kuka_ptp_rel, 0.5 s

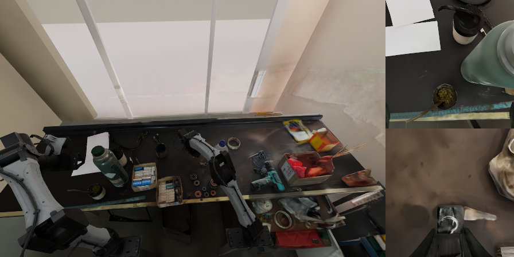R joints 31 145 130 -68 21 70, 473 -95 46, 27 -25 -93, -65 -76 2, 20. L joints 40 89 111 -88 19 36, 279 472 329, 50 0 -87, -1 -100 -1, 98. Camera -91 -37 907, 67 -4 -74, -7 -100 0

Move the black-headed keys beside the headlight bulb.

R: PTP_REL {A1 0.17, A2 2.35, A3 -1.19, A4 3.38, A5 0.02, A6 0.17}
R: GRIP(7.7)
